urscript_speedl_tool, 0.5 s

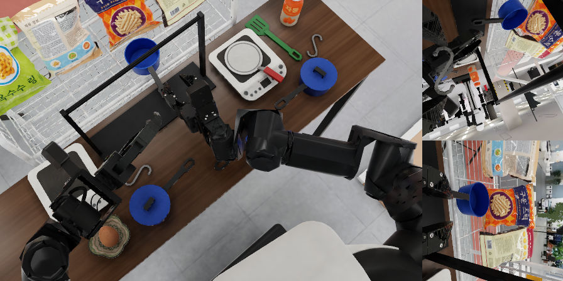R -93 948 475, -48 39 79, 85 -1 52, 37. L -122 821 317, 49 23 84, 46 -89 -2, 78. Camera 1040, 0 95 32, 100 0 0

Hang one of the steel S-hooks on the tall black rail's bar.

speedl(in_tool([-0.012, -0.056, 0.035, -0.05, 0.03, 0.04]), a=5) # right
rq_move(151) # right
speedl(in_tool([0.084, 0.019, -0.036, -0.17, 0.24, -0.40]), a=5) # left
rq_move(155) # left
